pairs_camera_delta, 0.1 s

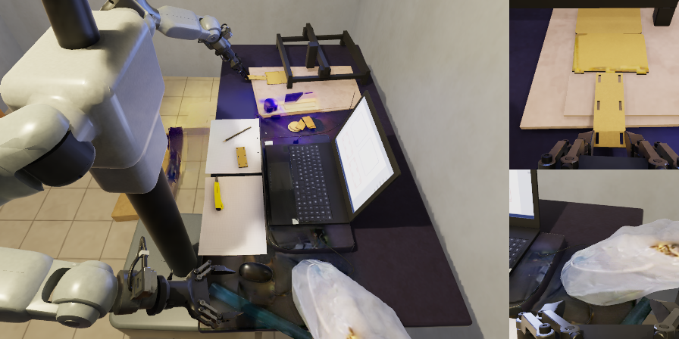R -39 274 676, 80 20 56, 24 76 -61, 89. L -38 -460 1479, 57 47 67, 10 77 -62, 35. Camera 901, 0 -63 -78

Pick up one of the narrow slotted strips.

L: position x=+26 y=-2 z=+4 rotation rx=+0.0 ry=-1.2 rz=+0.9 grip=-11
